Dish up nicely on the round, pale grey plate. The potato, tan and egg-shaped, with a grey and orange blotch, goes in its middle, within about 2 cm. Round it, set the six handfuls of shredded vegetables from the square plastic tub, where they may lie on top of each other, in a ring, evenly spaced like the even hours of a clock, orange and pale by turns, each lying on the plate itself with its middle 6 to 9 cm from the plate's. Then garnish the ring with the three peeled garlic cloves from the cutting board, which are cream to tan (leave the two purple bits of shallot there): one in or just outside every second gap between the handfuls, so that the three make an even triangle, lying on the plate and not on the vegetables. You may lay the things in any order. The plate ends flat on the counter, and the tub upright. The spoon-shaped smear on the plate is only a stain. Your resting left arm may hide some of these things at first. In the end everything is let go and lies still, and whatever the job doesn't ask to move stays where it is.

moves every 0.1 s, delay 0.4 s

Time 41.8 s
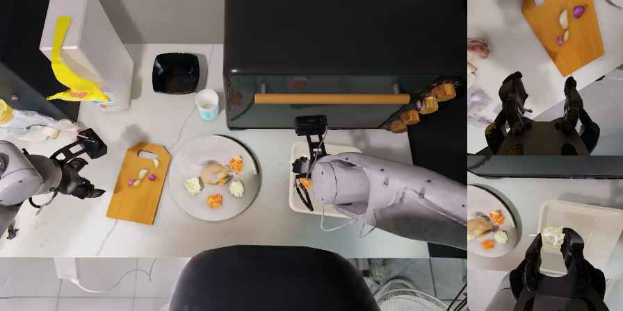C572 R545689310493589545599502512037e601585249 L410693296515598515570500429077e373625214

R438510520499492496500
R441513527496494496500e434511516
R443515531494495495500e432517512
R455525531495497494500
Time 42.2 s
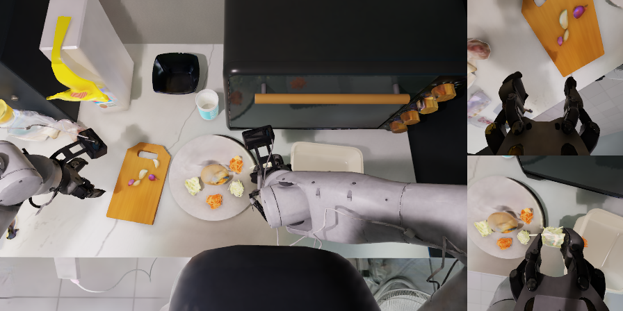C572 R519691309490585552596494528037e580584258 L410693296515598515570500429077e373625214

R464535528495498495500
R480537518495499496500
R489532512498499498500e489535516
R497524507e501527514
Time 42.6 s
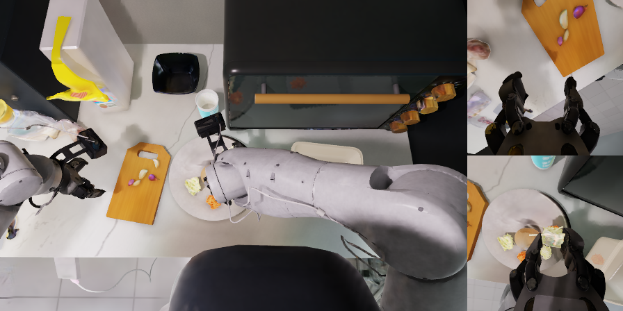C572 R495697319492588546592489537037e555590264 L410693296515598515570500429077e373625214

R498519501497501500500
R500509501498501500514
R499504501500500500512
R499501500500500500508e506505504
